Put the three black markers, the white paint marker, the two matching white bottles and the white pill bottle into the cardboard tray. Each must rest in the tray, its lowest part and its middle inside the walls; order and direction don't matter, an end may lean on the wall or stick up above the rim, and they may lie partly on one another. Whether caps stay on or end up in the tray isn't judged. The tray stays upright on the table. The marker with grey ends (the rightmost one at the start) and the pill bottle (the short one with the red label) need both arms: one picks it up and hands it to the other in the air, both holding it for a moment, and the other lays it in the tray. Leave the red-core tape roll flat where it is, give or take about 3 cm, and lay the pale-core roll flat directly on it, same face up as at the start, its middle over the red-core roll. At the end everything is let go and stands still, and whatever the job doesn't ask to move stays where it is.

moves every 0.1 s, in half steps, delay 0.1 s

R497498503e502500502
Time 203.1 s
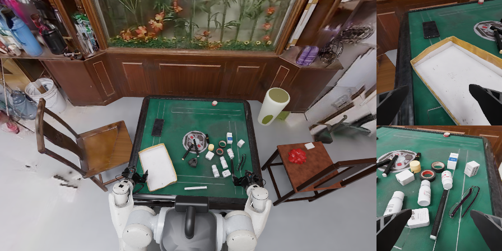C556 R588800369483559579598498522083e570789253 L434800374521560577596503471083e442788254

R493496515503500503500e502504509
R482490533507498508500e506506518
R473486547510496510500e510510529
R464480560513496513500e510510537
R456476570513496515500e513512544
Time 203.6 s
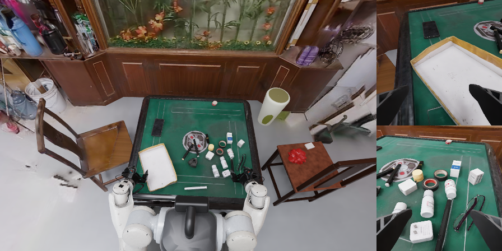C556 R583797378478552582597504523083e572791258 L434800374521560577596503471083e442788254

R448474579513496517500e517512553
R441470583512496519500e520510560
R434472586510496521500e520508566
R432474587507494522500e523504573
R428476586504494519500e524500577
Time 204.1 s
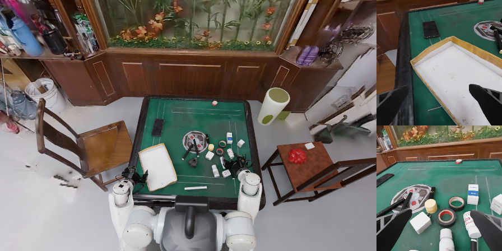C556 R568790399468539586594519527083e577792272 L434800374521560577596503471083e442788254

R428480585500496516500e526496579
R426488578495496515500e525490581
R429498572489496512500e527484584
R434506565486496507500e527478584
R442516559483498502500e525474581
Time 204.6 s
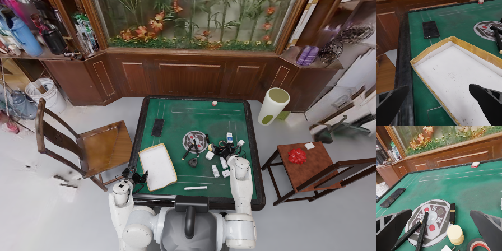C556 R550789419461541582591533526083e584789294 L434800374521560577596503471083e442788254

R454528551478500497500e526468577
R468534544475502492500e526462575
R486538536474506488500e526458569
R502544529475508484500e525456563
R518546522474508480500e524454559
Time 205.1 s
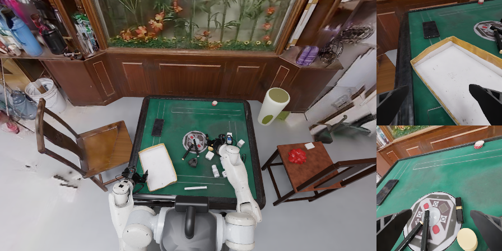C556 R545798428468559574594532515083e589781309 L434800374521560577596503471083e442788254

R535542518474510478500e523452554
R548538513474512478500e520452547
R558534507477514476500e520454541
R563528504478514477500e517456534
R566520500480514479500e516460530
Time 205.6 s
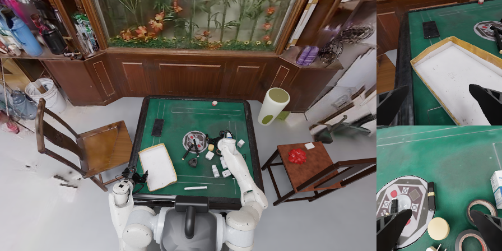C556 R557808430488579560599515499083e595770320 L434800374521560577596503471083e442788254

R566514498484512480500e515464524
R560508497485510482500e512468519
R548506494489510485500e509474514
R537502498492508490500e506482510
R523502499495504495500e503490507
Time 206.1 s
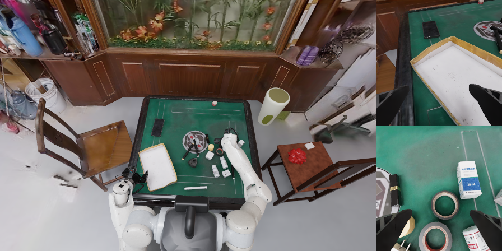C556 R570811428505586550599501489083e597763325 L434800374521560577596503471083e442788254

R510500500e502494502
hold
hold
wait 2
L505498505e499502504
L520492521505502495500e497506514
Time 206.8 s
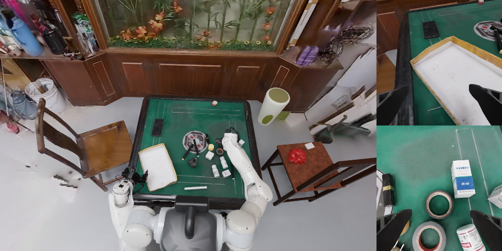C556 R571811428506587550599500488083e598762326 L434800375521560577596503471083e442788255

L542482540510506490500e494510527
L565474557514510485500e491514541
L586466572514514481500e488518557
L603460580515516477500e487518569
L620454580513516476500e485516577
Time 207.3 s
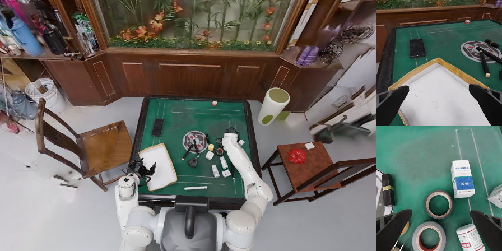C556 R571811428506587550599500488083e598762326 L452793390537546581592493462083e440791266

L631450576511518476500e483512584
L641452568509522477500e482506592
L644460560504522482500e483500597
L647468549499522487500e482492602
L642482535493520492500e480484602
